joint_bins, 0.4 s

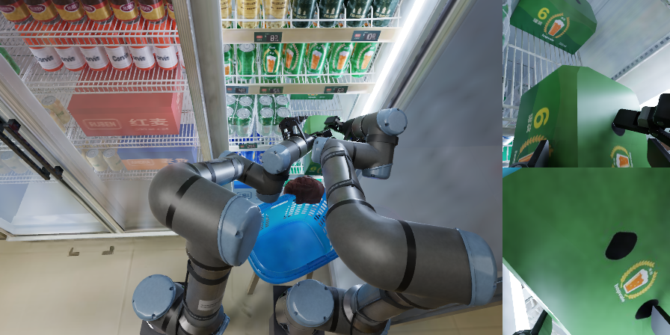R joints -98 -94 -116 -30 107 -157, 573 -344 132, 52 23 -82, 32 84 44, 88. L joints -117 -112 -114 18 80 -43, 552 -272 147, 70 -55 -46, -14 -73 66, 88. Camera -135 -36 984, 54 0 -84, 3 -100 2

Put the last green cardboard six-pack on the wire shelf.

130 120 132 139 127 129 255 131 120 135 135 126 131 255
